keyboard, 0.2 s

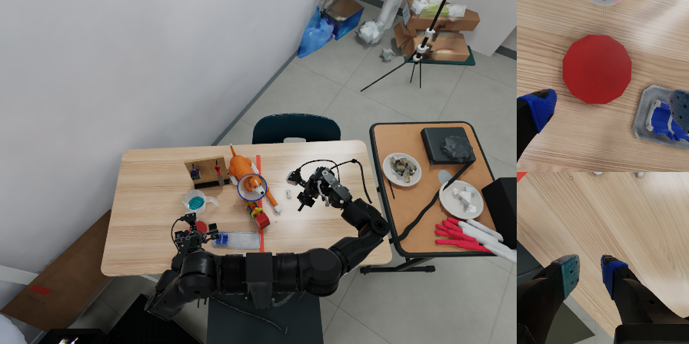R 155 1061 425, -18 98 4, 55 7 83, 17. L -258 1207 349, -6 87 49, 98 -5 21, 93. Camera 1276, -1 89 46, 100 1 0

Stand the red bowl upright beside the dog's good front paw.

L> a5 f1 s2 j1
